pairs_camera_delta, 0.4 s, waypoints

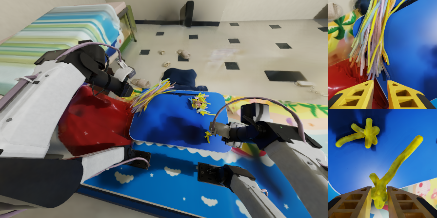R 304 129 459, 10 27 96, 32 -92 23, 16. L -172 -91 458, 32 9 94, 81 48 -32, 15. Camera 562, -8 -45 -89

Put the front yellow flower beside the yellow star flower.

R: position x=+19 y=+44 z=+0 rotation rx=-2.4 ry=-1.1 rz=-1.5 grip=-4 | L: position x=+0 y=+0 z=+0 grip=-1
